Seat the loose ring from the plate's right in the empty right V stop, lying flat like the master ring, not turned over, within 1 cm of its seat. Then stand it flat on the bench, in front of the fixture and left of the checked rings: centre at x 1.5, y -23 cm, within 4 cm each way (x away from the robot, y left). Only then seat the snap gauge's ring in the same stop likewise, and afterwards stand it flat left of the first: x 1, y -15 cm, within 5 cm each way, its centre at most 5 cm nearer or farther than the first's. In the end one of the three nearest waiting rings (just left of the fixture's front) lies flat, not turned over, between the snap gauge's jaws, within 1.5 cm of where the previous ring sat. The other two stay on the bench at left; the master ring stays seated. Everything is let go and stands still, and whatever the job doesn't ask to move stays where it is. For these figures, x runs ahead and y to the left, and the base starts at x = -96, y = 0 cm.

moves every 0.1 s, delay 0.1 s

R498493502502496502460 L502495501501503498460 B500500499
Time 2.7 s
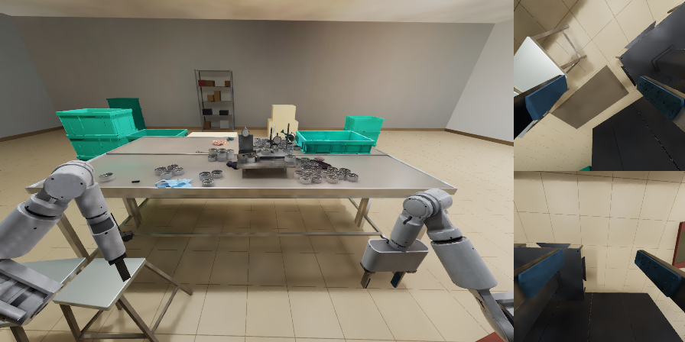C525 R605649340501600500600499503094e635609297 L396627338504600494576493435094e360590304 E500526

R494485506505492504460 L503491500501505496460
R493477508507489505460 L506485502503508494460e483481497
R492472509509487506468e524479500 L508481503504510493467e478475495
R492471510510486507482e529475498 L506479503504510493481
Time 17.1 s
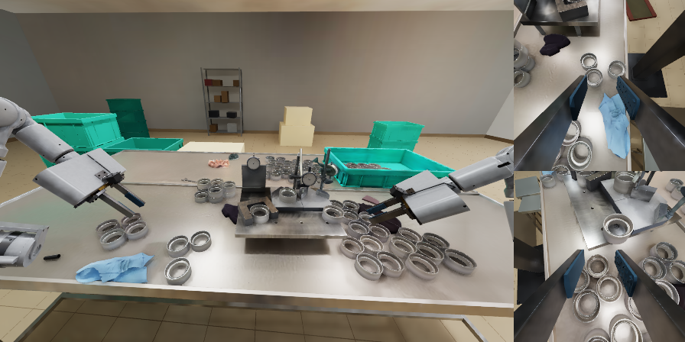C526 R590590355434571525536500593040e654588299 L417580348562578502502501400039e358569305 E500526

hold
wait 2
R485505508e491502507
R456512521500501500500e475505517
R449512522e471504519
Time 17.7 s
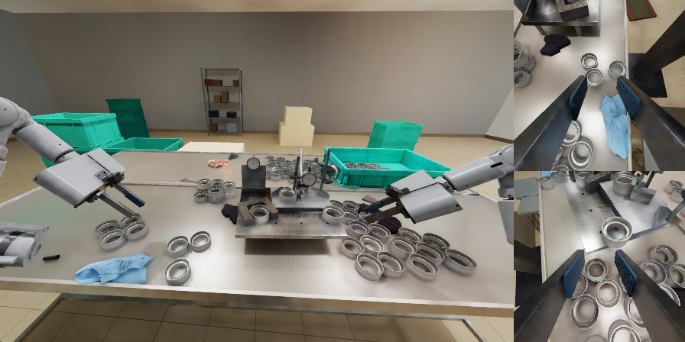C526 R582592359434571525537501593040e651588301 L417580348562578502502501400039e358569305 E500526

R473505510e484501510
R494501502
hold
hold
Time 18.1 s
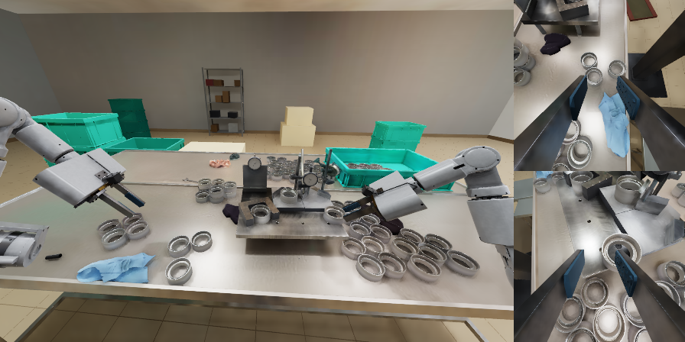C526 R575594361434571525536500593040e645590304 L417580348562578502502501400039e358569305 E500526

hold
R496503503
R493505506500501499500
R492506507
R492508507
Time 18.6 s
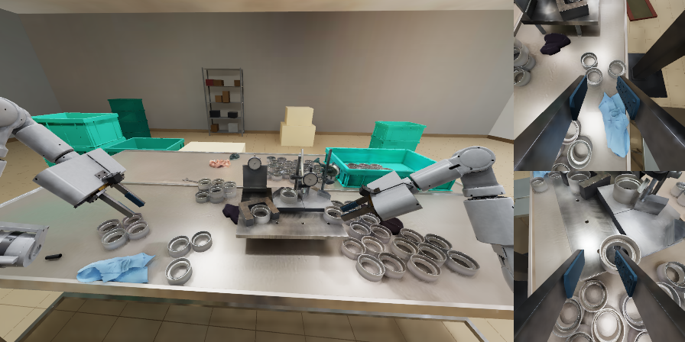C526 R573595364435571526537500593040e644590305 L417580348562578502502501400039e358569305 E500526

R493509506
R493510505499501500500
R494511504
R495512504
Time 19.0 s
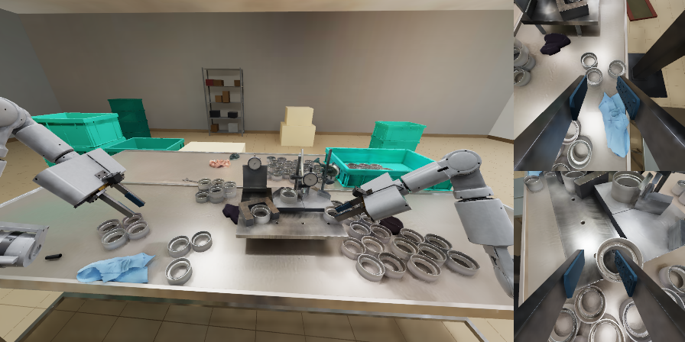C526 R571598366435572527538500593040e642591306 L417580348562578502502501400039e358569305 E500526

R497507502
R498506501
R498508501
R498508501
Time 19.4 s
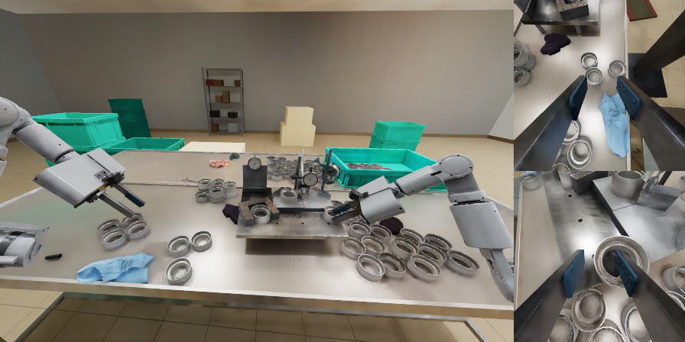C526 R569602367435572526539501592040e641593305 L417580348562578502502501400039e358569305 E500526

R498506501
R499503500500501500461
R500501500500501500461
R500501500500500500472
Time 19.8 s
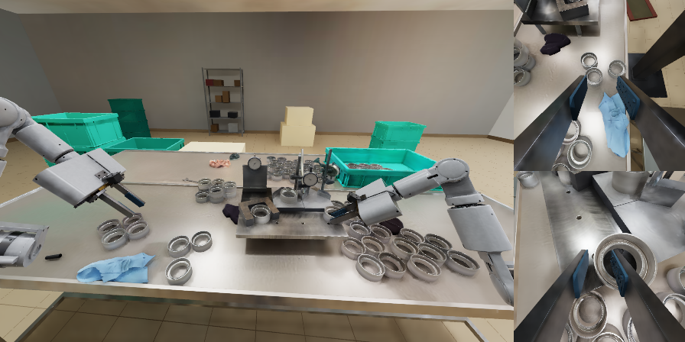C526 R569603367436572527539500592015e641595305 L417580348562578502502501400039e358569305 E500526

R500501500500500500485
R500500500500500500487
R500500500500500500487
R500500500500500500487
R500495500
R500489500
R500483500
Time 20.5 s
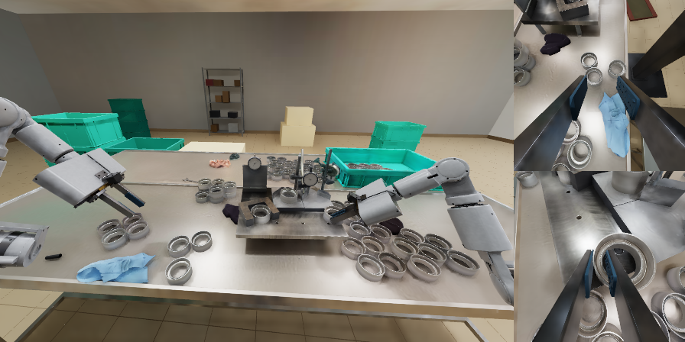C526 R569602367436572526539501592015e641593305 L417580348562578502502501400039e358569305 E500526

R500481500
R500484500
R500489500
R499494500
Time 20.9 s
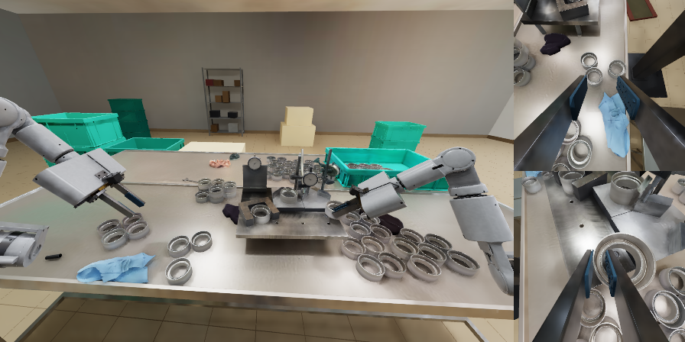C526 R569596367436572527539501592015e640590307 L417580348562578502502501400039e358569305 E500526

R500498500
hold
hold
R499500504
R498501508
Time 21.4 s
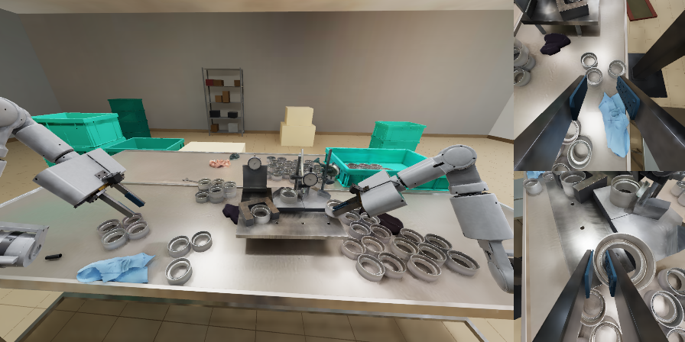C526 R569595367436572526539501592014e639589308 L417580348562578502502501400039e358569305 E500526

R497501511
R496501513
R496501513
R496501513
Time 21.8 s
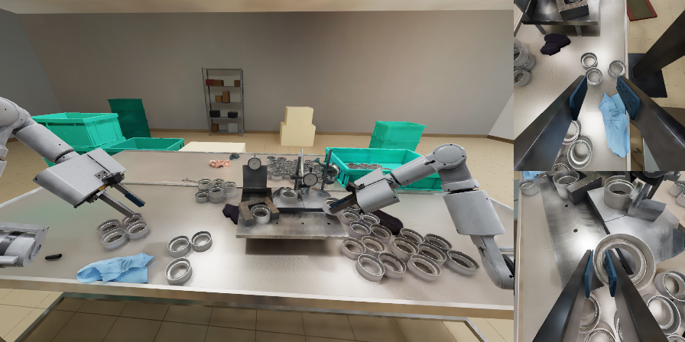C526 R568596372436572526539501592015e637587310 L417580348562578502502501400039e358569305 E500526

R496501513
R495501513501499500490
R495501513
R495501513
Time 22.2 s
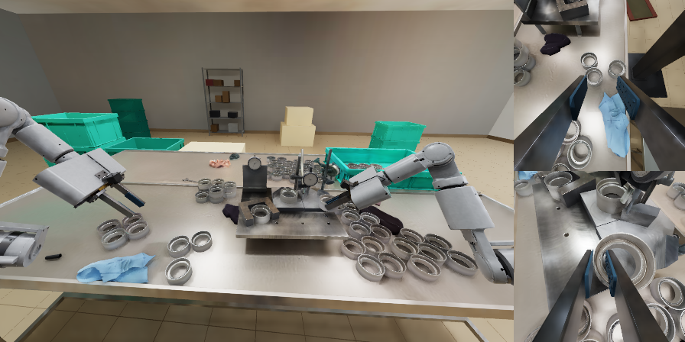C526 R566597378436572526538500592015e634586312 L417580348562578502502501400039e358569305 E500526

R495501512
R495501512
R497500507
R497500506
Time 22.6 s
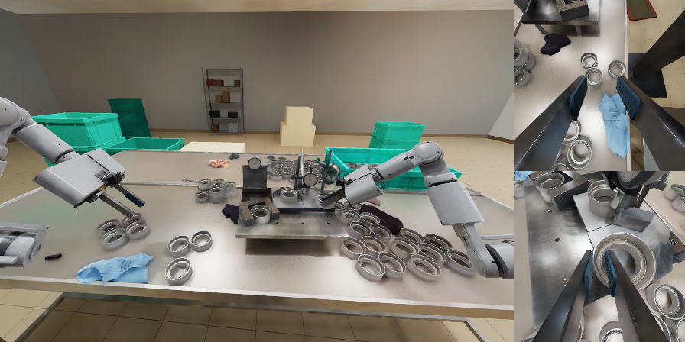C526 R564597382436572526539501592015e631584313 L417580348562578502502501400039e358569305 E500526

R496501508
R496501508
R496501507
R496501507
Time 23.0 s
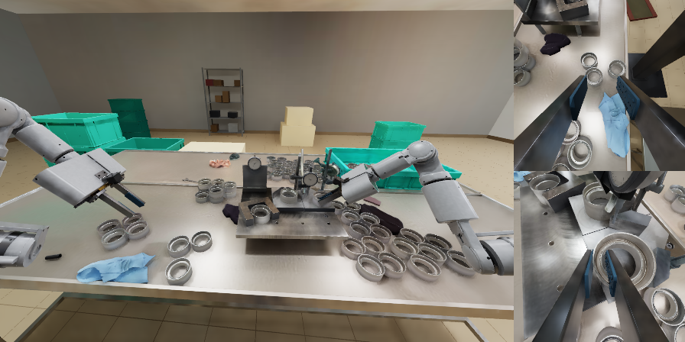C526 R563598385436572526538500592015e629583314 L417580348562578502502501400039e358569305 E500526

R496500507
R497500506
R498500505
R498500504
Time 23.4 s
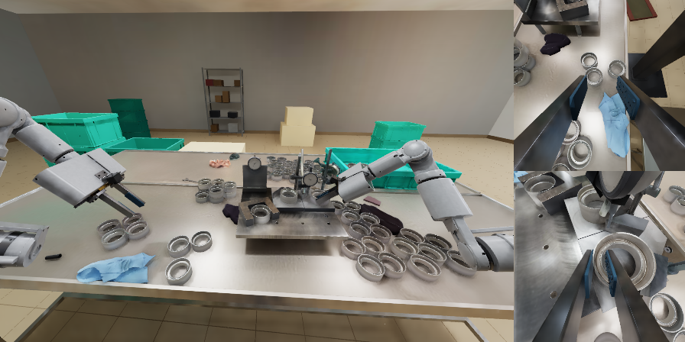C526 R561598388436572526538500592015e627581315 L417580348562578502502501400039e358569305 E500526

R497500504
R498501504
R498500503
R498500503
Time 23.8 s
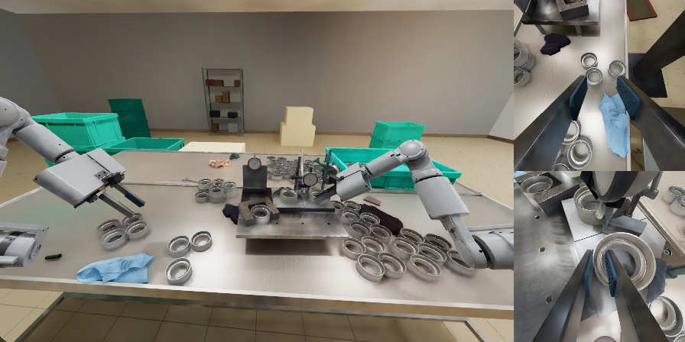C526 R560598389436572526539500592015e626581316 L417580348562578502502501400039e358569305 E500526

R499500503
R499500502
R498500502
R498500502
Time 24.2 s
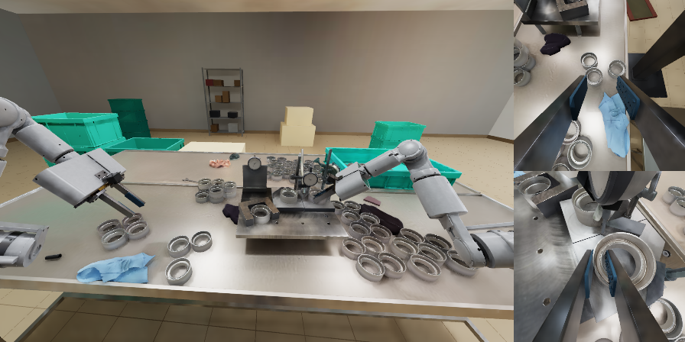C526 R560598390436572526538500592015e625580316 L417580348562578502502501400039e358569305 E500526

R499500502
R499501502
R499501503
R499500502
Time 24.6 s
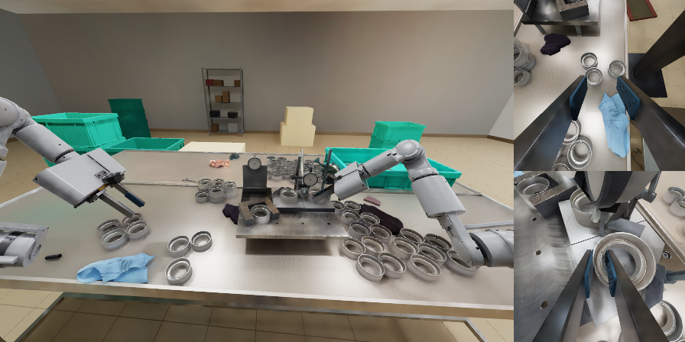C526 R559598391436572526538500592015e624580317 L417580348562578502502501400039e358569305 E500526

R499500502
R499500502
R498500502
R498500502
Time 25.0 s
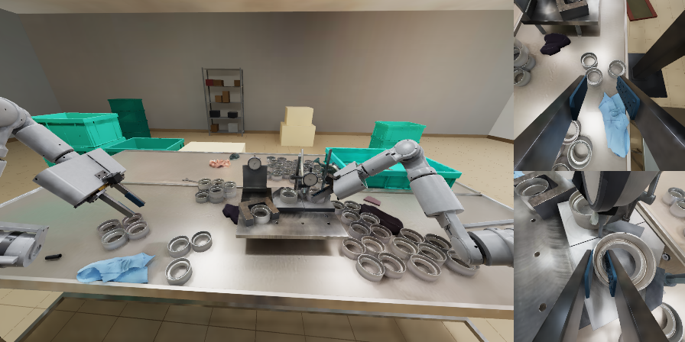C526 R559598392436572526538501592015e624579317 L417580348562578502502501400039e358569305 E500526

R499500502
R500500501500500500519
R500500501500500500519
R500500501500500500513
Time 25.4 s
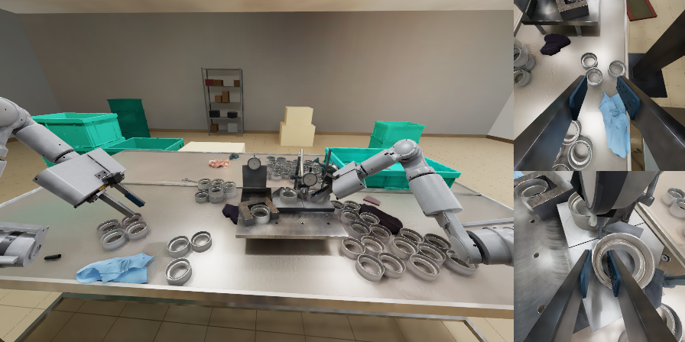C526 R558598392435572526538501592032e623579317 L417580348562578502502501400039e358569305 E500526

hold
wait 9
R500502500500500500495
R500504500500500500495
R500503500500500500470
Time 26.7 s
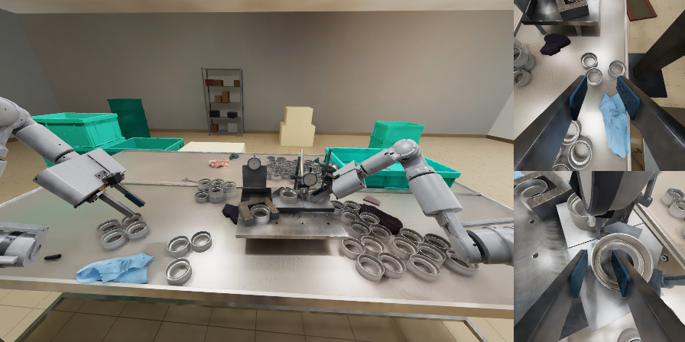C526 R558598393435572526538500592030e623579317 L417580348562578502502501400039e358569305 E500526

R500501500500500500472
R500500499500500501482
R500500500501500500486
R500500500500500500487
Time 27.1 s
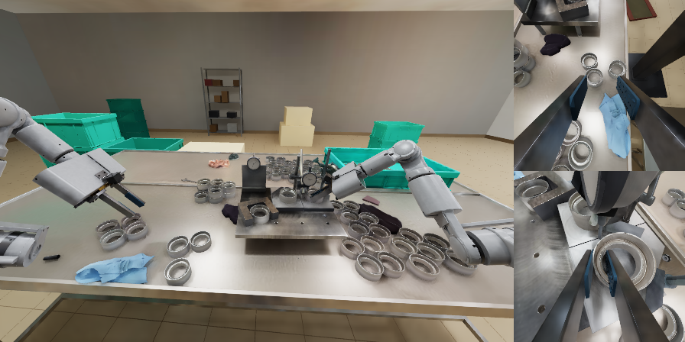C526 R558598392435571526538500593015e623579317 L417580348562578502502501400039e358569305 E500526

R500500501500500500487
R502497497
R504493494
R506494492
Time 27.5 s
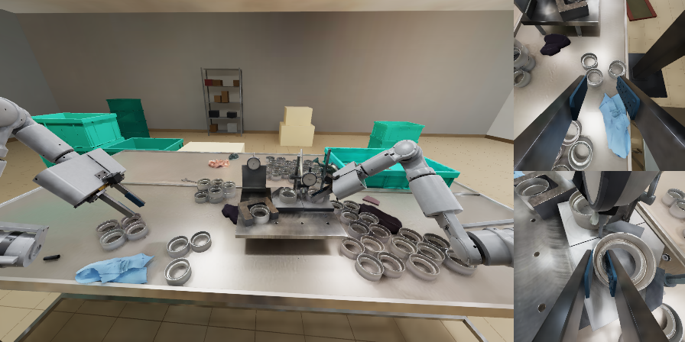C526 R559598391436572526538500593015e624579317 L417580348562578502502501400039e358569305 E500526

R506495491
R506497490
R506498489
R504499493
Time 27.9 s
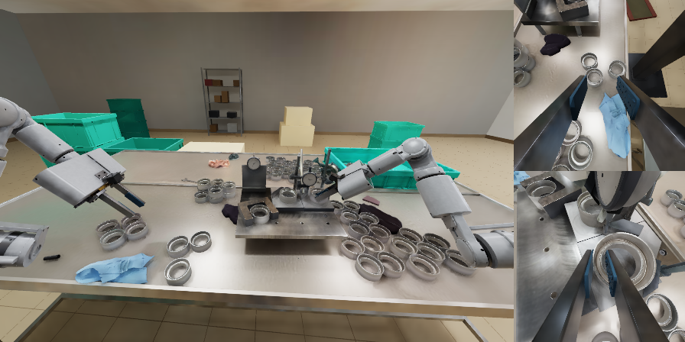C526 R561596387436572527538500593015e627580316 L417580348562578502502501400039e358569305 E500526

R504499494
R504499492
R504499493
R505493492
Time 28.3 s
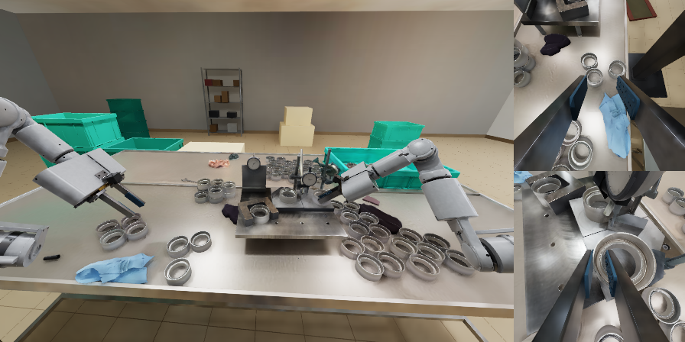C526 R563596385436572526538500593015e629581315 L417580348562578502502501400039e358569305 E500526

R506486490
R506483489
R507483489
R504491493
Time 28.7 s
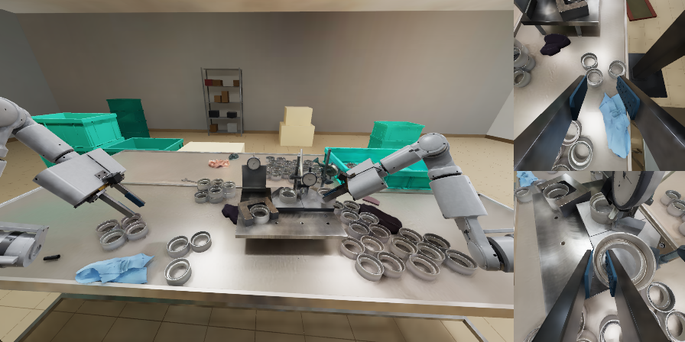C526 R566590380436572526538500593015e631580314 L417580348562578502502501400039e358569305 E500526

R501498498
hold
hold
R501499498501499500490e505500498
R504498492505498499490e517501492
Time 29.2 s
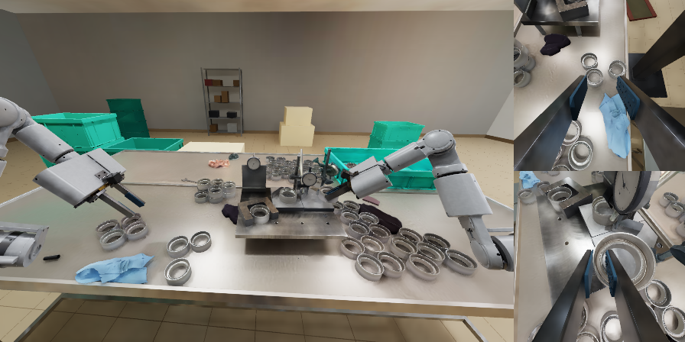C526 R566589380435572526538500593015e634579313 L417580348562578502502501400039e358569305 E500526

R506499481508496498490e532501484
R506503466508493497490e543499475
R503511450505490498490e548497468
R500519435500488499490e549495462
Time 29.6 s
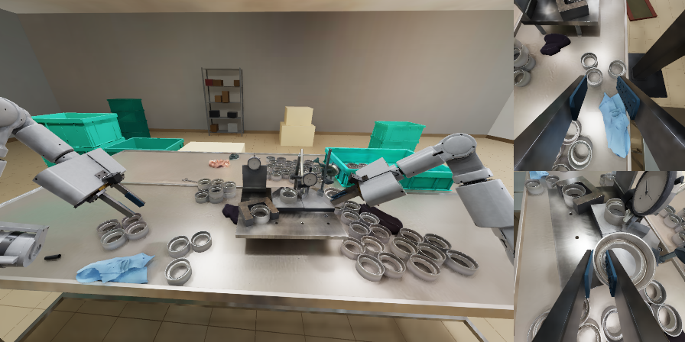C526 R568588369435570529529489595015e647579306 L417580348562578502502501400039e358569305 E500526

R498525425495488500490e545492460
R497524424492490501490e538492461
R498520435491492501490e528493468
R500512459494495501490e517495480
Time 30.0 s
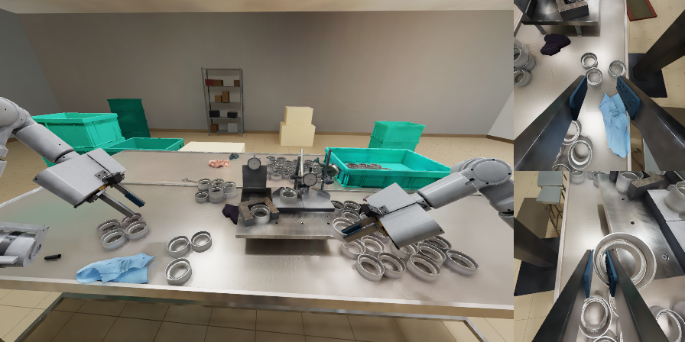C526 R567599335431572509512499599015e664576290 L417580348562578502502501400039e358569305 E500526

R500504484e507498491
R500501497
hold
hold
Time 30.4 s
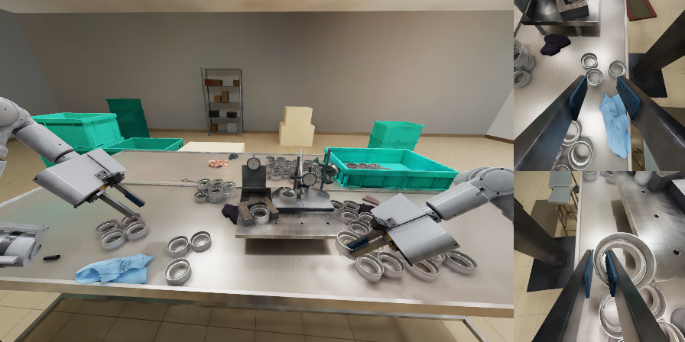C526 R567600331430571507511501599015e668575287 L417580348562578502502501400039e358569305 E500526

hold
R500504500
R500508500
R500511500
R500513501
R500513501
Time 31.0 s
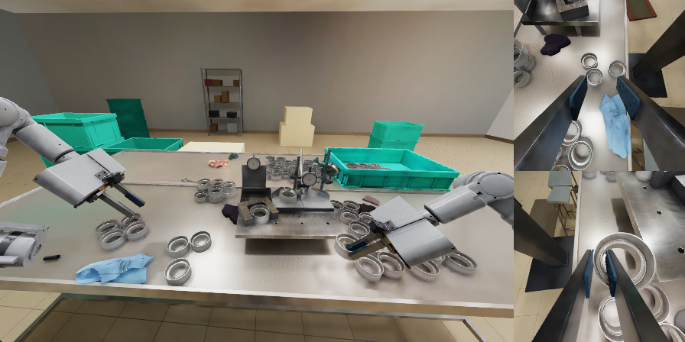C526 R567604332430571507511501599015e668577286 L417580348562578502502501400039e358569305 E500526

R500513500
R500513500
R500513500
R500513500e503499496
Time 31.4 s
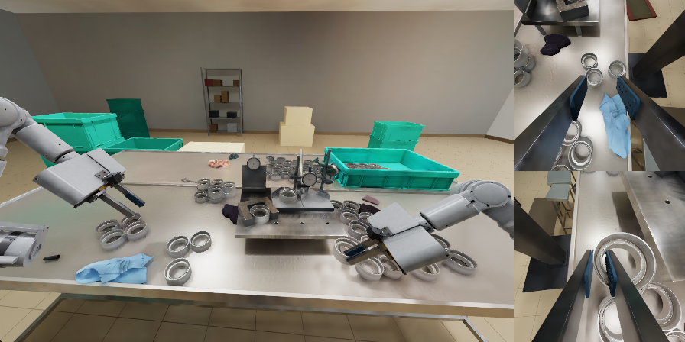C526 R567609332430571507511501599015e669578284 L417580348562578502502501400039e358569305 E500526

R500514500e503498496
R500513500
R500513500
R500513500
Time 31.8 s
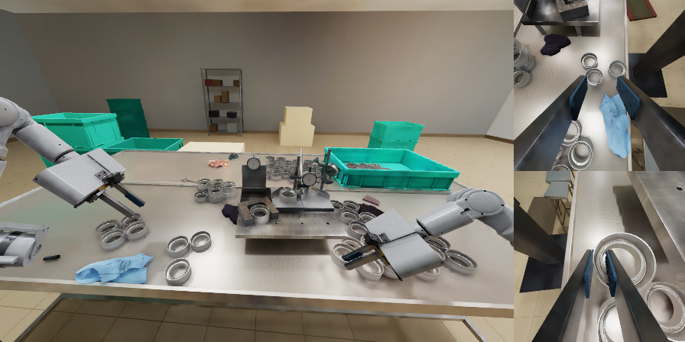C526 R567615332430571507511501599015e670579282 L417580348562578502502501400039e358569305 E500526

R500513500
R500513500
R500513500
R500512500
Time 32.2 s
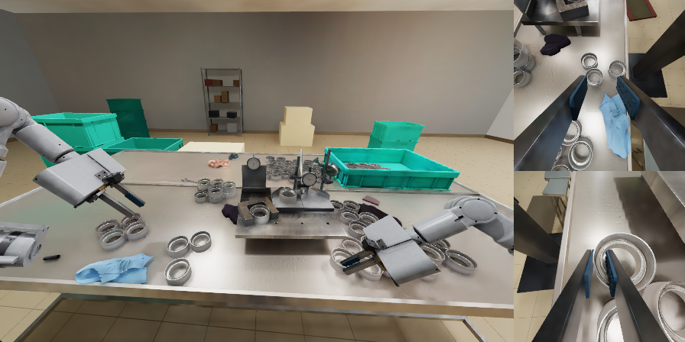C526 R567620332430571507510500599015e670581281 L417580348562578502502501400039e358569305 E500526

R500511500e502497498
R500508500e502495498
R500504500
R500502500500500500521
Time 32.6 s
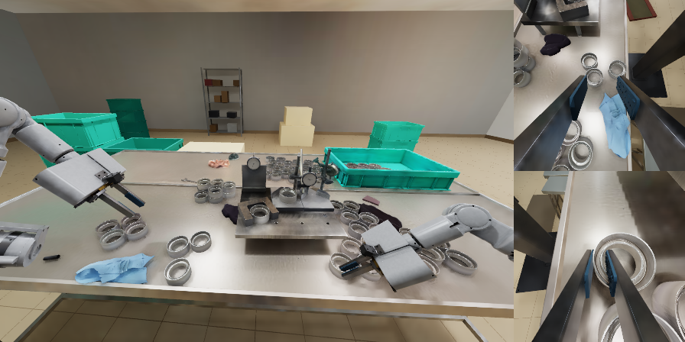C526 R567624331430571507510501599015e670581280 L417580348562578502502501400039e358569305 E500526

R500501500500500500521
R500501500500500500514
hold
hold
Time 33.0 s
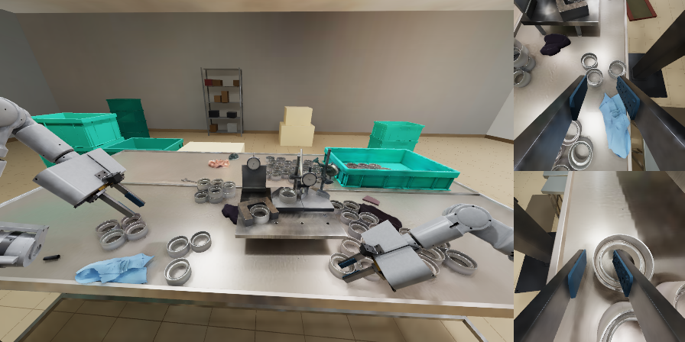C526 R567624332430571507510501599035e670581280 L417580348562578502502501400039e358569305 E500526

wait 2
R500490500
R500480500
R500467500
R500459500
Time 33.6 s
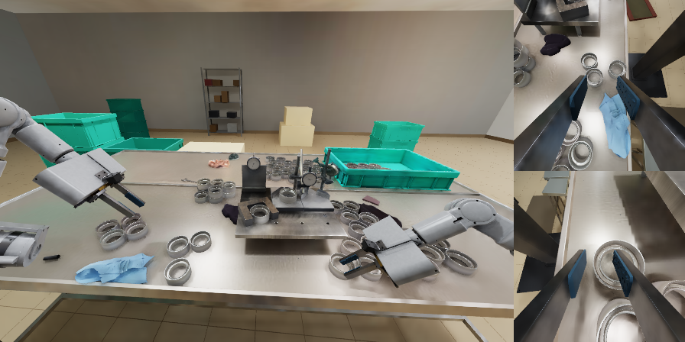C526 R567616332430571507511501599035e670577282 L417580348562578502502501400039e358569305 E500526

R500455500
R500455500
R499465501
R499474501
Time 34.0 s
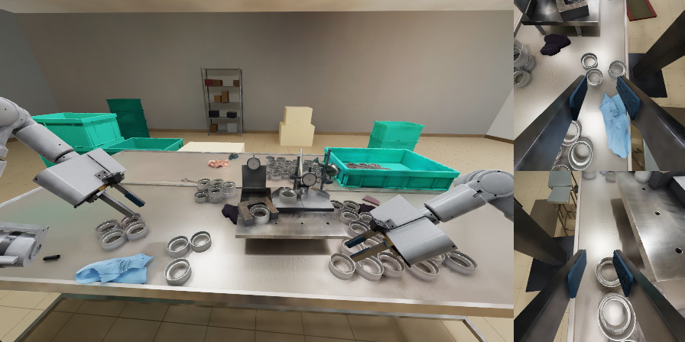C526 R567598332430571508511500599035e669571286 L417580348562578502502501400039e358569305 E500526

R500487500e499489502
R500496499e501493499
hold
hold
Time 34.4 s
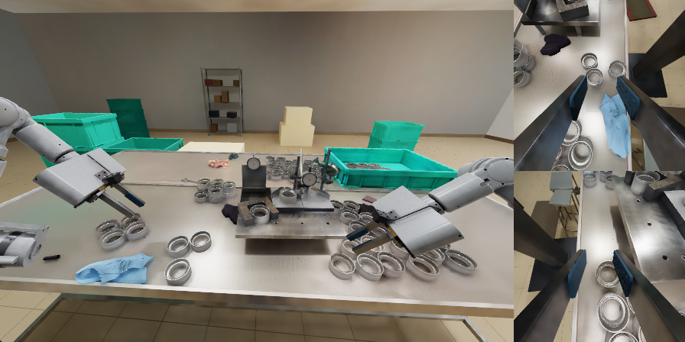C526 R567595332430571507511501599035e668568287 L417580348562578502502501400039e358569305 E500526

hold
R498499506e496501505
R491495520503499500500e487503516
R482490537506499501500e475505529
R472486550507499501500e463506539
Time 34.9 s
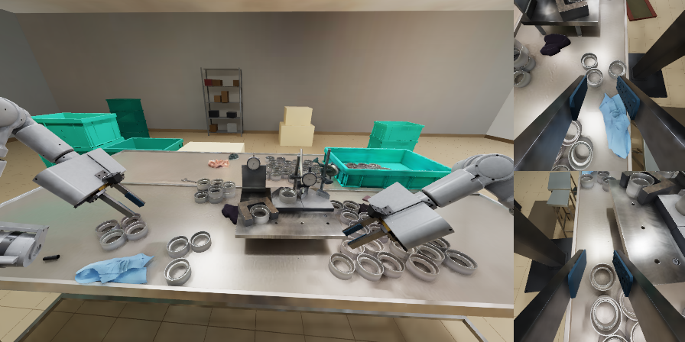C526 R563593341430570510510496599035e661569294 L417580348562578502502501400039e358569305 E500526

R462485555506498501500e450505546
R453485553504497502500e439504547
R445490545501497501500e431503543
R439496533498496500500e426501536
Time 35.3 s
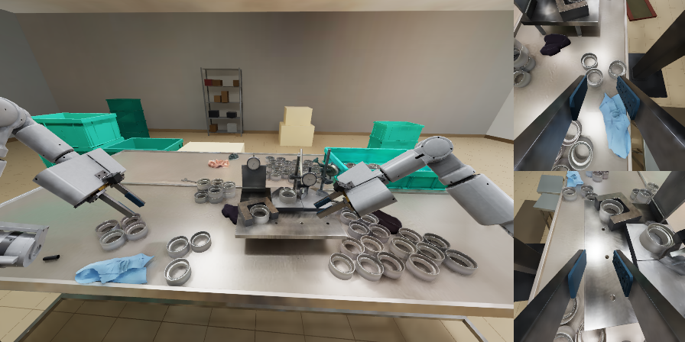C526 R545587363428569512508491599035e638571311 L417580348562578502502501400039e358569305 E500526

R436502520496495500500e426499527
R438508506495494499500e431498519
R446511496494494498500e440497511
R458510491494494498500e453496506
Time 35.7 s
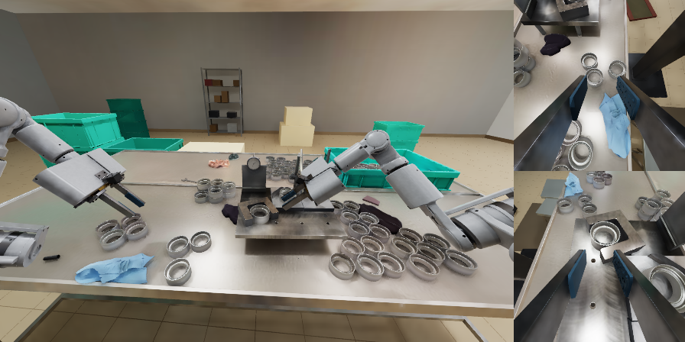C526 R520590368429570502500497600035e612571320 L417580348562578502502501400039e358569305 E500526

R475507492496496498500e472497502
R490502496e490499501
R498500499
hold
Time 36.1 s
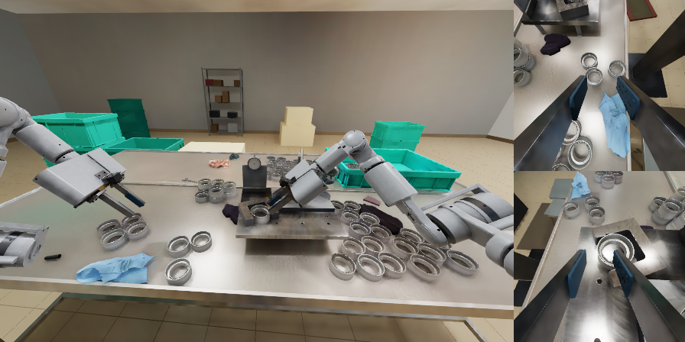C526 R513591366430571497496501600035e602569321 L417580348562578502502501400039e358569305 E500526

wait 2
R496503500
R492507500
R491508500
R491508499
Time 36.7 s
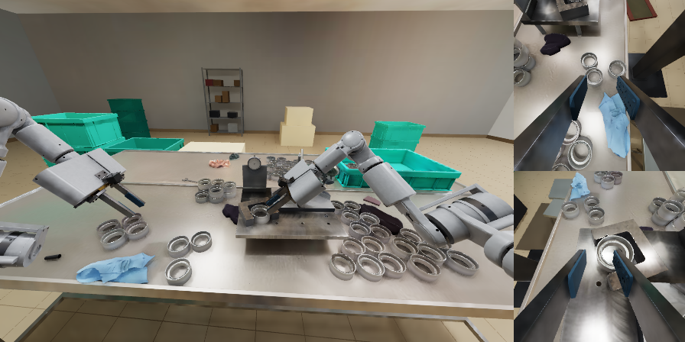C526 R511592366430571497497500600035e601570321 L417580348562578502502501400039e358569305 E500526

R491509499
R492510500
R492510500
R493510500
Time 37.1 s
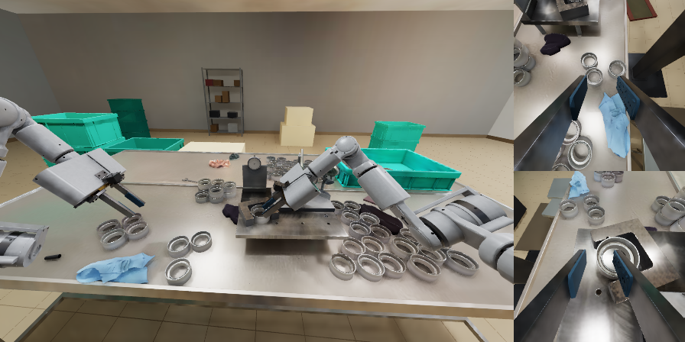C526 R508596366430571497497500600035e599572321 L417580348562578502502501400039e358569305 E500526

R494511500
R494511499500501501500
R496510500
R497510500
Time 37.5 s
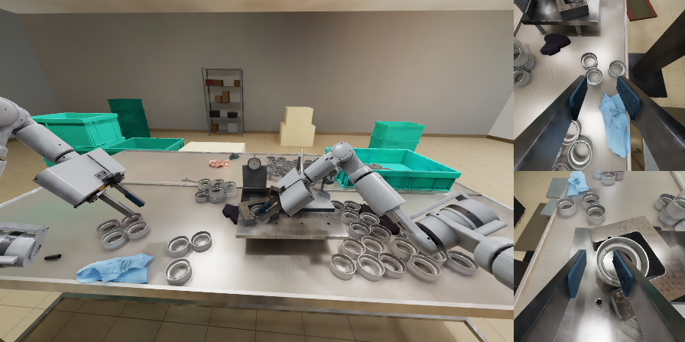C526 R505600365429570498497500600035e598575320 L417580348562578502502501400039e358569305 E500526

R498508500
R498506500
R499503500500500500466
R500501500500500500466
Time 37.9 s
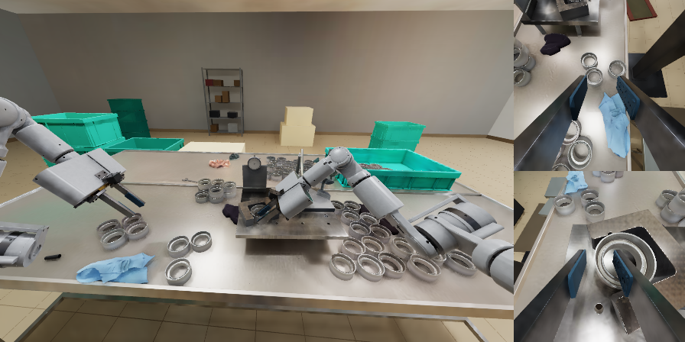C526 R505603366429571498498501600024e598577320 L417580348562578502502501400039e358569305 E500526

R500501500500500500477
R500501500500500500487
R500500500500500500487
R500500500500500500487
R501495500
R501489499
R502482495
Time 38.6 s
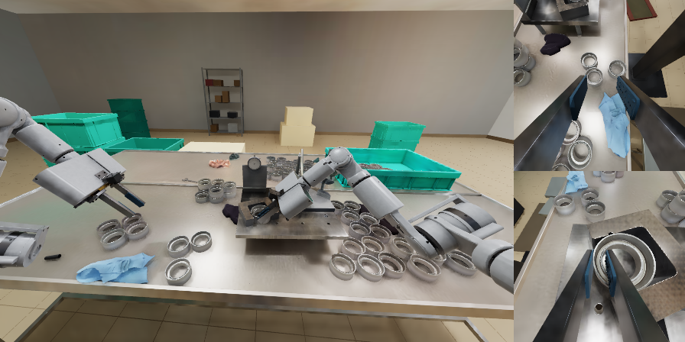C526 R505602365430571497497501600014e598576320 L417580348562578502502501400039e358569305 E500526

R503476492
R504476488
R505478485
R504485489
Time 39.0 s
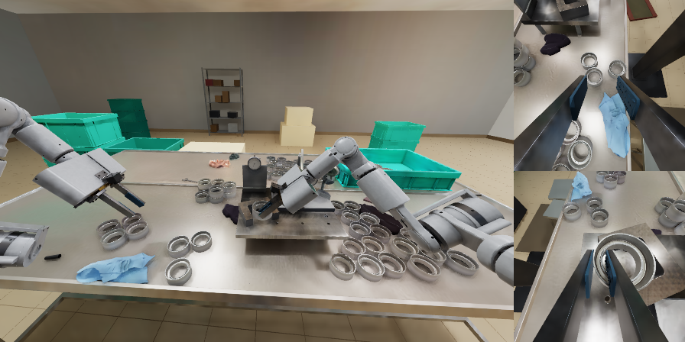C526 R506594361430571497497501600014e600573320 L417580348562578502502501400039e358569305 E500526

R503491493
R502496496
hold
hold
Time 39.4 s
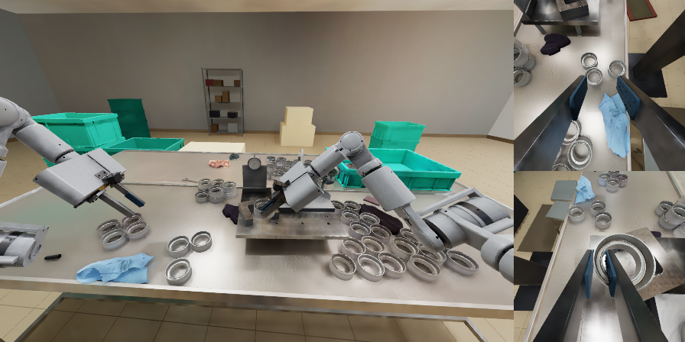C526 R508590358430571497497501600014e602573321 L417580348562578502502501400039e358569305 E500526

hold
R507500504500501500490e505501500
R529501514500506501490e522506498
R556502524499512502490e543513495
R578505528499516502490e558516489
